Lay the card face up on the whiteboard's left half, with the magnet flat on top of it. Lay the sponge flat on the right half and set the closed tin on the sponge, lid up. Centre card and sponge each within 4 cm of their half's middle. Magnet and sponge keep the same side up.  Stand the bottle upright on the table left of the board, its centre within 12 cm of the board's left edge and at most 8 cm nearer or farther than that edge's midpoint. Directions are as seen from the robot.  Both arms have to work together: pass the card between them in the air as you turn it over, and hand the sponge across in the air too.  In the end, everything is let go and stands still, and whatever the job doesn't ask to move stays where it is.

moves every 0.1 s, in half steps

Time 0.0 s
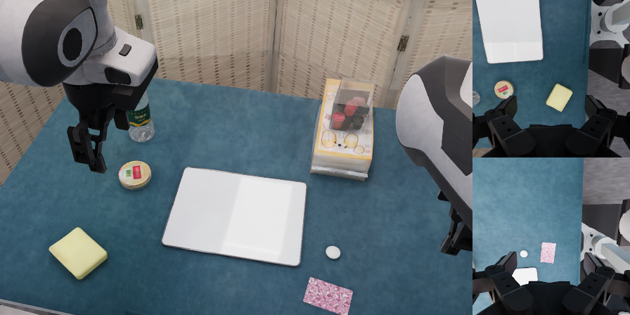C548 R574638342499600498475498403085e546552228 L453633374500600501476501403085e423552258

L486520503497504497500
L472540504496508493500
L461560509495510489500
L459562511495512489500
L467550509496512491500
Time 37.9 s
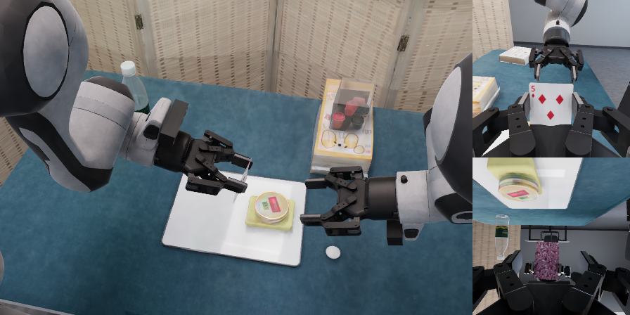C548 R532674379409535520479501402073e562554303 L505665388593532481481495402050e440551326

R517520494491500469500 L480534513508502537490
R518520496491500467500 L481534515509502539490
R515518495493500469500 L483534514509500539490
R515520495493500469500 L485534514507500539490
R515520495493500469500 L482536512506500538490
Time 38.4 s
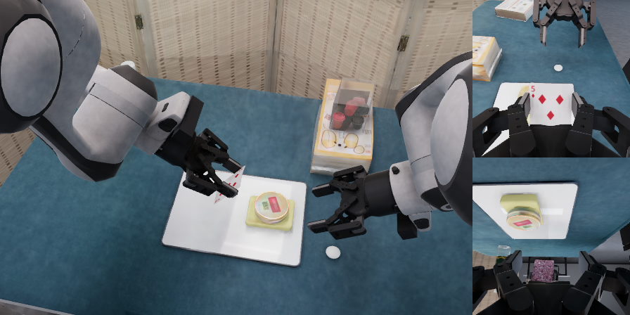C548 R537679379422561517479500402073e558550296 L500675392576563484483496402050e441549321

R516518497493500469500 L481536516509500539490
R516518497493500469500 L481534516509500539490
R517520494491500469500 L483532514509502539490
R518520496491500467500 L481532516506502538490
R516518497493500469500 L479536517506500538490
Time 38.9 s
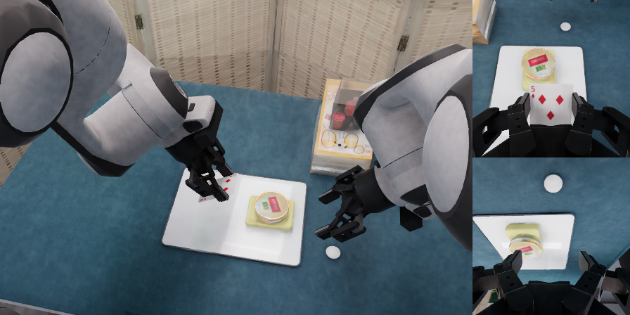C548 R541685378443581512479500402073e555549293 L496683396551586489484497401050e445549320

R518518496493500469500 L480538519509500539490
R517518494493500469500 L482536518509500539490
R520518496493500467500 L481534516509500539490
R516518497493500467500 L477534517507500539490
R518518496493500467500 L478534519509500539490
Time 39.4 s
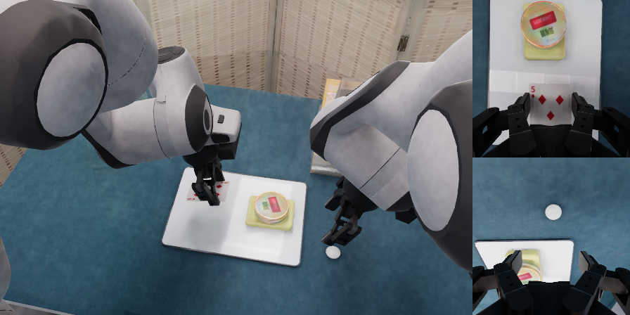C548 R545690377468594507479500402073e553549292 L491693400519598496484499401050e451551324

R520518498493500469500 L484540518508500535490
R520518498493502469500 L485544516506500527490
R514512497496502480500 L490532510503500516490
R508508500497500486500 L494524510502500508490
R510506500497500488500 L497520505
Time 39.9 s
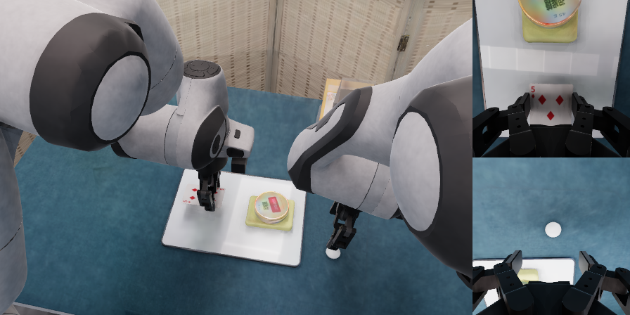C548 R548693377485599503479500402073e551549294 L488700403503600499485500401050e457555328

R513508501497500484500 L497528503501502504490
R504506501497500488500 L501526504
R504504501498500492500 L500514502501500504490
R507502503501500494500 L500510502
R506504501500500492500 L500512502
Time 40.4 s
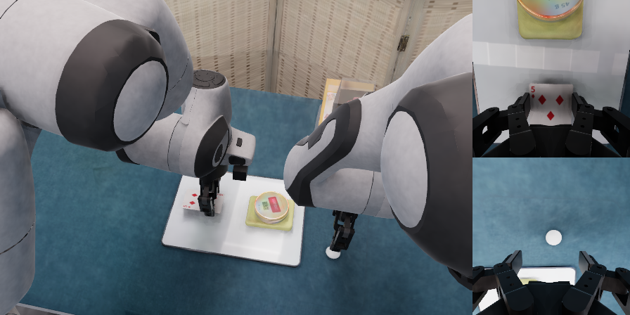C548 R550695376495600501479500402073e550550295 L488706403500600499485499401050e460558331

R506504501498502492500 L500516502
R506506499498502490500 L500518502
R504502501498500492500 L502512502
L500506502
hold
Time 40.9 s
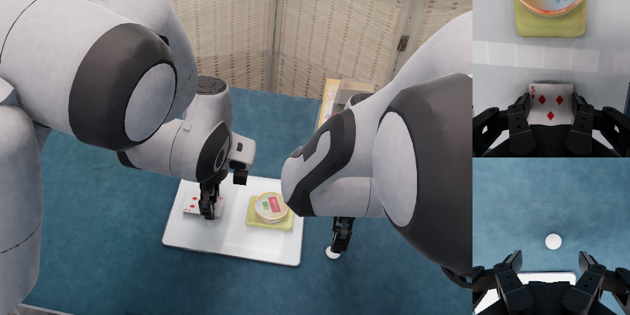C548 R550696376500600500479500402073e549550296 L488708403499600500485499401050e462559333

hold
hold
hold
hold
hold
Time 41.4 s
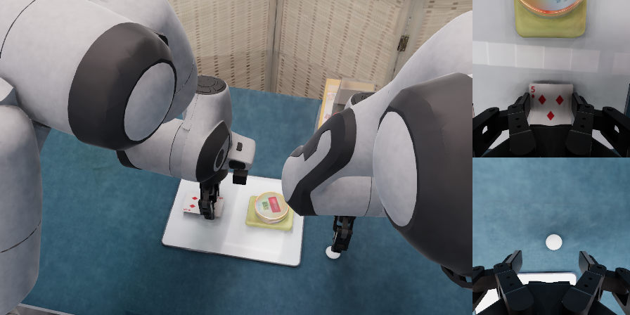C548 R551695376500600500479500402073e549550296 L488708403499600500485499401050e461559333

R502510498500500500478 L502500500502500498522
R503520493500500500478 L502500500502500498522
R502534491500500502482 L500500498500500500522
R502540489502500502492 L498498500500500500514
R501542494 L500474500500500500506
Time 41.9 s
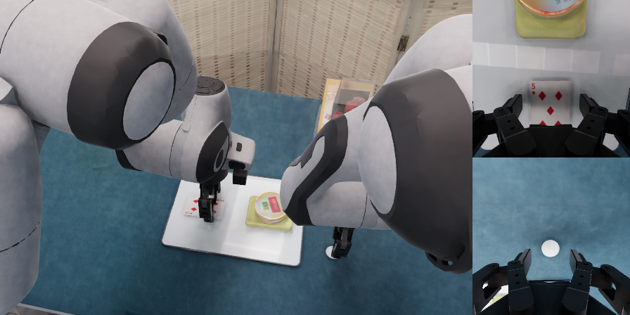C548 R552702374500600500479500402050e547552300 L488708403500600500485500401072e461559333

R500538498 L500456500
R498524500 L499458496
R500512502 L497468497
R500506502 L498480498
R498508500 L500474500
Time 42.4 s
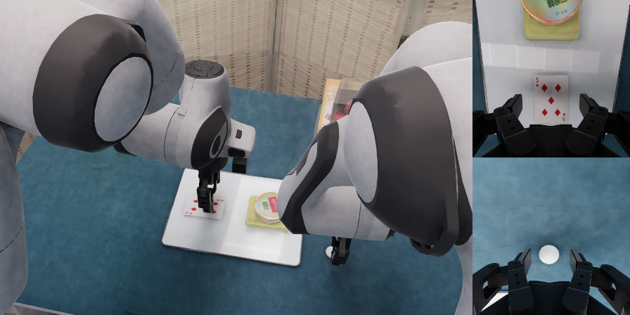C548 R552707374500600500479500402050e546555304 L488699403500600500485500401072e457555328

R498508500 L500474498
R498506500 L497484497
R500504502 L499488496
R500506502 L500486498
R500506502 L500482500
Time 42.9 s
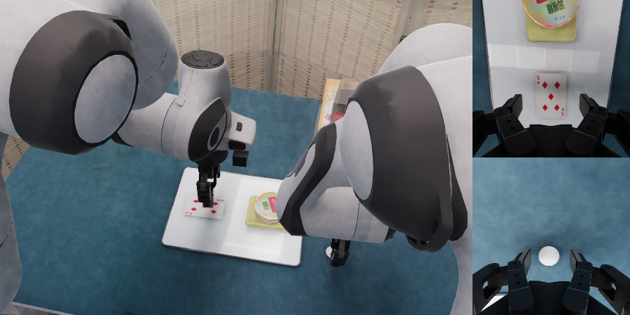C548 R551708374500600500479500402050e546556306 L488695403500600500485500401072e455553325

R498506500 L498484498
L500492498
hold
hold
hold
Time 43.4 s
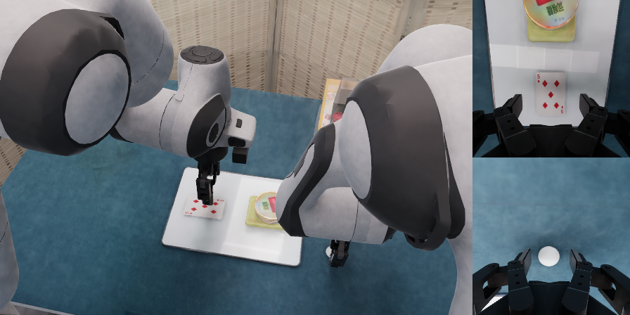C548 R551709374500600500479500402050e546556306 L488693403500600500485500401072e454552324

hold
hold
hold
R502500500500500500460 L492492510500502500490
R502500500500500500460 L484482518500502500490
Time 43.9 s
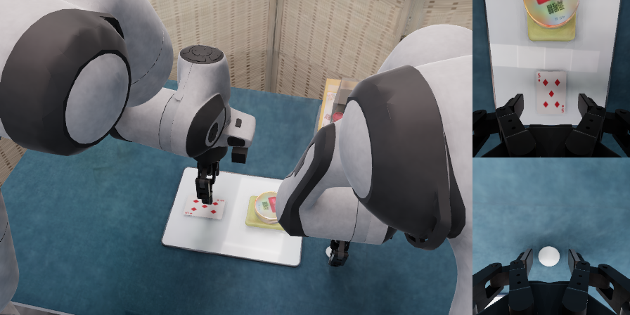C548 R551709374500600500479500402041e546556306 L487693404500600500484500401065e454552324

R500500500500500500460 L475472528500500500493
R500502500500500500464 L474468528
R500502500500500500472 L471464535
R500502500500500500473 L467460538498502500500
R500486500500500500473 L464456543
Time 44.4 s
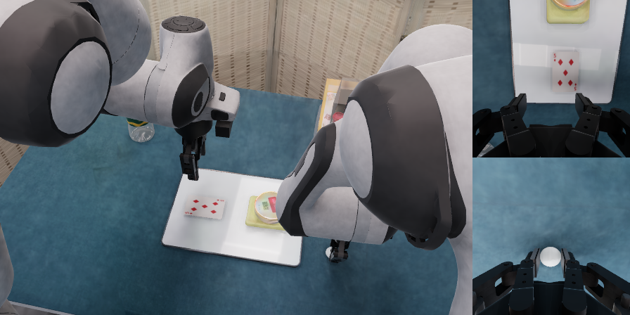C548 R551709374500600500479500402027e546555305 L479684413500600500484500401062e450551324

R500472500 L464456543
R494444501 L466458542500502500500
R488428503 L464456541
R471432508 L467458538
R458446515 L469462536498502500500
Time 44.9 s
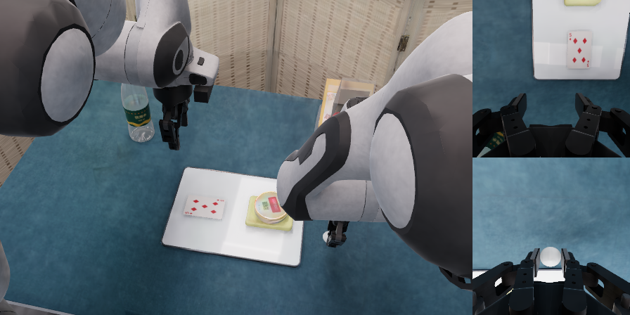C548 R547695376499600501479501402027e548550296 L470673424500600501483501401062e446550324

R463468516 L479474525
R457476520 L481478525
R449480521 L481478525
R432478527 L476474530500502500500
R459488517 L486482520
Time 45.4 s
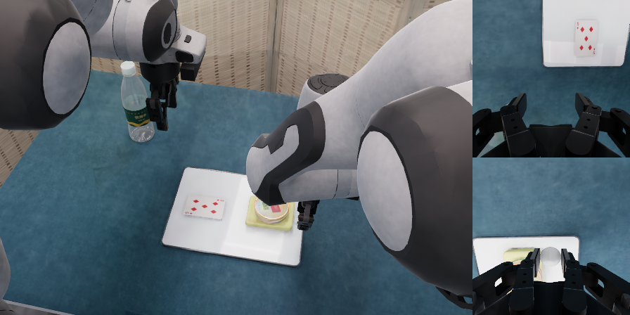C548 R533690382499600501479501402027e545550295 L465666430500600501482501402062e445551325

R467490520 L487484517
R458488524 L484482522
R431482532 L476472532
R455490518 L482480520
R465496518 L487484517498502498500
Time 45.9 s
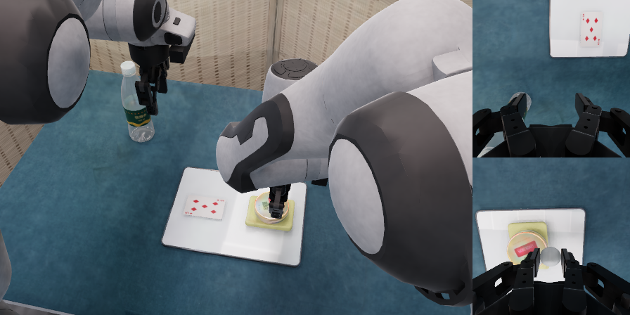C548 R521688387499600500479500402027e541552298 L460661435499600501482500402062e445551326

R456496524 L486482521
R429496532 L476472532
R457498520 L486480520
R467504520 L489486517
R458508524 L487484523
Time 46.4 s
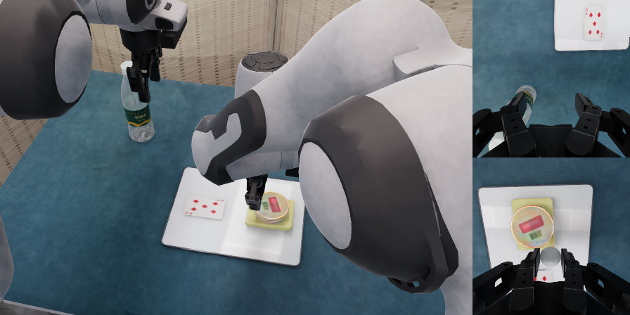C548 R510688392500600501479501402027e537555302 L456657441499600500482500402062e444552328

R431512530 L477474534500502498500
R455510520 L484480520
R466506520 L487488517
R456508524 L485488524
R431516530 L477480534
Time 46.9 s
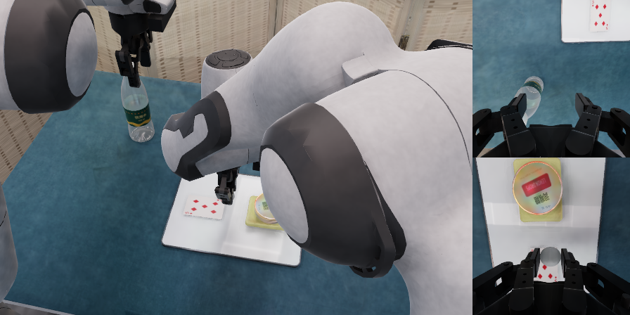C548 R495692398500600501479500402027e531561308 L450652447499600501481500402062e444554332

R455512520 L484486522
R469514519 L485490524500502498500
R469518519 L480492529
R455526520 L475490534
R470530515 L481494527
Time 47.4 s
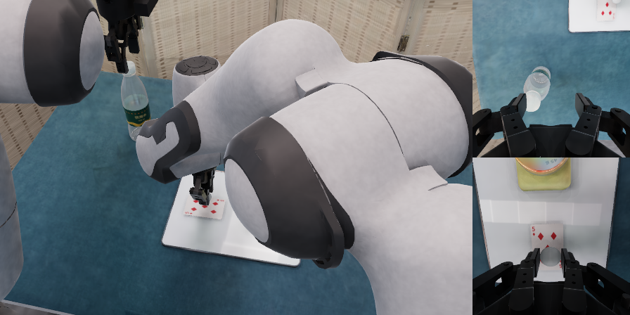C548 R485698402500600500479500402027e525568314 L444649454500600501481500402062e444557337

R490522510 L489496523498502498500
R497520507 L488498519
R493518506 L487498517
R495508505 L496498509
R499504504 L498500509
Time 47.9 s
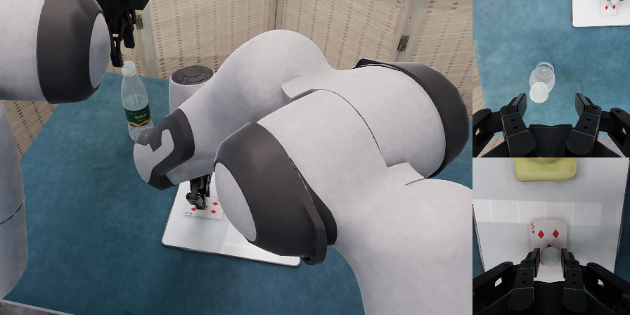C548 R483703403500600500479500402027e523572317 L442648457499600500480500402062e444559340

R501506504 L496500511
R500510502 L493500514
R500512502 L493500514
R500508502 L492500512
R501502504 L495500507
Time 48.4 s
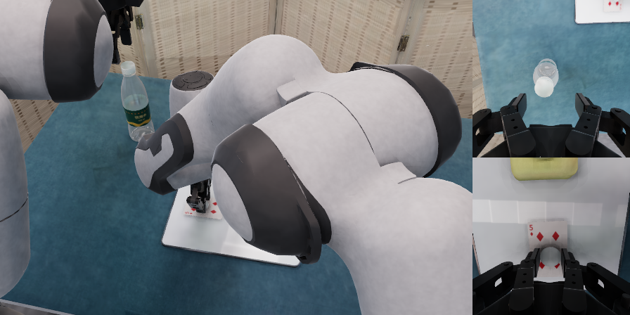C548 R483706403500600500479500402027e522573317 L439648460499600500480500402062e444561342

R501498504
R501496504 L504500501
R500496502 L504500501
R500496502
hold
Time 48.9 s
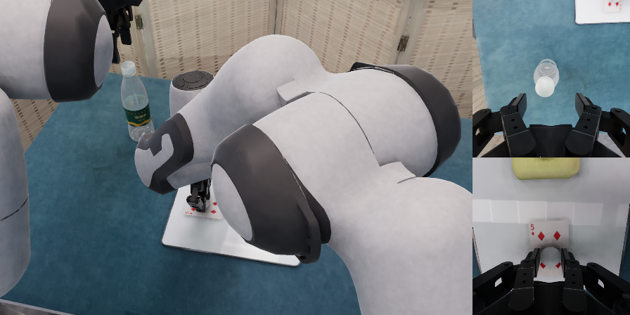C548 R483706404500600500479500402028e522573318 L440648460500600500480500402062e444561343

hold
hold
hold
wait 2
R502500500500500500525 L503508503500502500492
R502500500500500500525 L506516507500502500492
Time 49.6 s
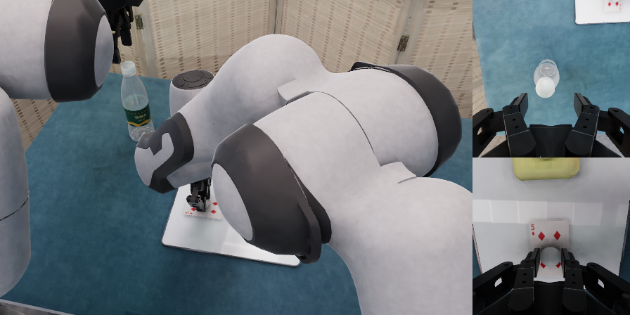C548 R483706404500600500479500402032e522573317 L440649461500600499479499402056e444561343

R500498500500500500525 L507530511
R500498500500500500516 L505536513
R500476498500500500507 L504538509
R500458500 L501532506
R500460500 L500520502
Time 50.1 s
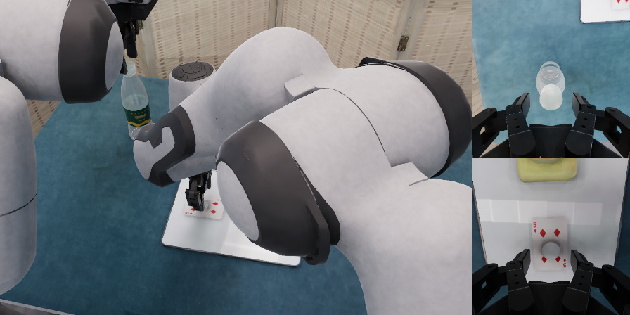C548 R483700404500600500479500402052e523571316 L441658463500600499479499402054e445564347

R502470500 L500512500
R502482500 L500506500
R500476500 L500508500
R500476498 L500508500
R502484498 L500506500
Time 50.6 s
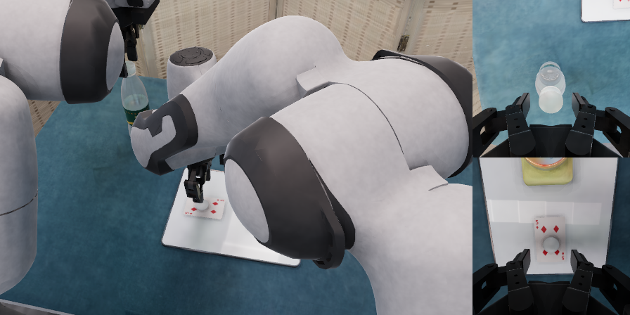C548 R483694404500600500479500402052e525567313 L441660463500600499479499402054e445565347

R502488500 L500504500
R500484500 L500504500
R500484500 L500506500
R500486500 L500506500
R500494502
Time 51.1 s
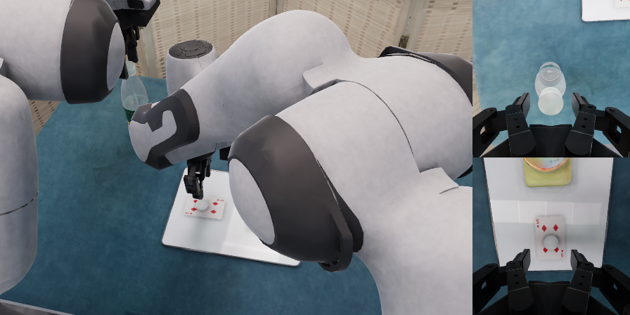C548 R483691404500600500479500402052e526566312 L441660462500600499479499402054e445565347

hold
hold
hold
hold
hold
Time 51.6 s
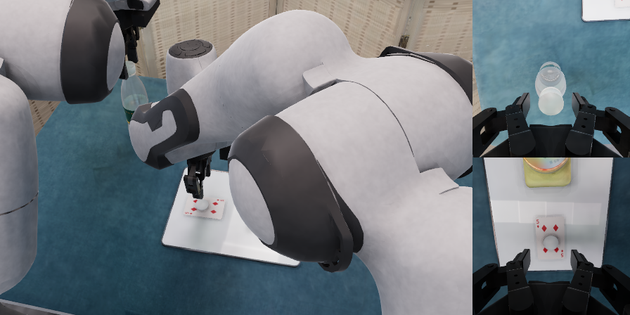C548 R483691404500600500479500402052e526566312 L441661463500600499479500402054e445565347

hold
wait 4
R514498497500500500533 L500500500500500500460
R527496494500500500533 L500500500500500500460
R541492489500500500529 L500500500500500500460
R543490489500500500520 L500500500500500500460
